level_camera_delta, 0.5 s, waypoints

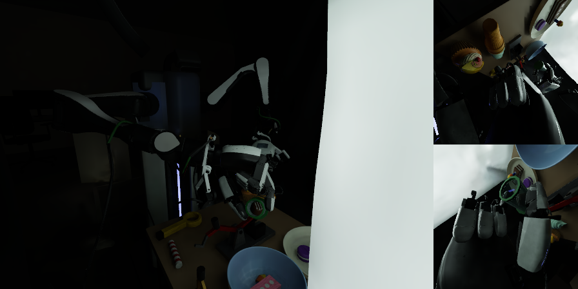R 89 245 390, 40 90 18, -92 39 7, 37, tips 48 101 62, 50 39 69, 27 74 -2, 39 71 -18, 48 69 -36. L 148 322 723, -52 85 -6, -17 -17 -97, 77, tips 29 -132 64, 35 -24 75, 25 -74 9, 40 -72 -4, 57 -69 -15. Camera 411, 0 25 97, 100 0 0

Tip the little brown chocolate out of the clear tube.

R510546448523509482463l500500500 L497501500500501501505t500501500i500500500
